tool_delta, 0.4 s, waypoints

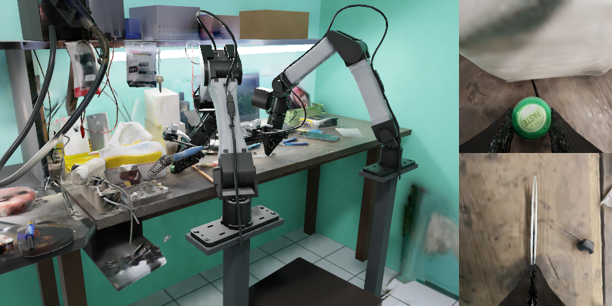R 139 402 1296, -22 97 -13, -49 0 87, 2. L -161 399 1122, -60 77 -20, -31 0 95, 31. Camera 416, 0 30 95, 100 -1 0

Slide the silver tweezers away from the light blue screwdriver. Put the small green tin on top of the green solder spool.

R504497478500501500498 L510500477500500500491
